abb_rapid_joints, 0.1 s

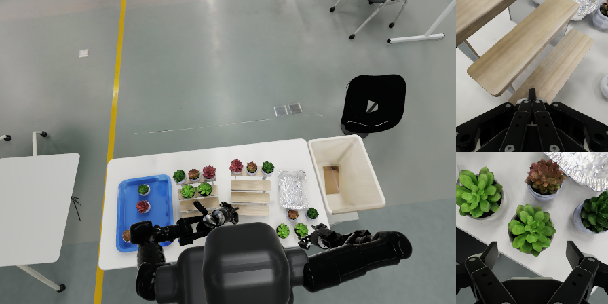R joints 29 -69 -20 102 -112 -9 -12, 158 -361 77, 29 20 -94, 57 -82 0, 88. L joints -35 5 -3 -87 -62 27 -28, 288 -31 69, 37 -53 -76, -82 -57 0, 0. Camera 24 4 1356, 41 0 -91, -4 -100 -1
T_ROB_R: MoveAbsJ [28.7,-69.2,-20.0,102.4,-111.9,-9.1,-12.0], vmax, fine, tool0;
T_ROB_R: g_MoveTo 88.0;
T_ROB_L: MoveAbsJ [-34.6,4.8,-2.6,-87.0,-61.9,26.9,-27.9], vmax, fine, tool0;
T_ROB_L: g_MoveTo 0.0;

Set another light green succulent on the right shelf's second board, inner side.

T_ROB_R: MoveAbsJ [28.7,-67.5,-19.9,101.1,-111.5,-9.1,-12.3], vmax, fine, tool0;
T_ROB_R: g_MoveTo 88.4;
